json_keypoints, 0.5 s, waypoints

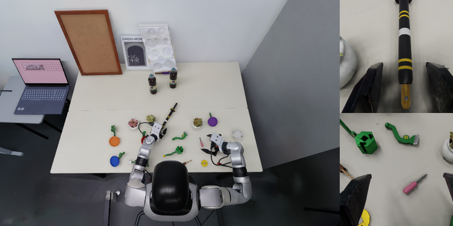R 274 -181 95, 33 73 -60, 90 -44 -4, 82. L 393 68 9, 78 -42 -46, -47 -88 1, 48. Camera -9 14 1030, 44 1 -90, 3 -100 1
{"right": {"points": [234.8, -268.2, 167.0, 228.0, -158.2, 97.1, 320.1, -202.8, 93.1]}, "left": {"points": [299.4, 118.6, 63.6, 377.2, 37.8, 9.0, 409.3, 98.1, 8.2]}}

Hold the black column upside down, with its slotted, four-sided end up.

{"left": {"points": [301.4, 118.2, 60.3, 390.0, 59.3, 3.9, 399.3, 77.0, 3.5]}}
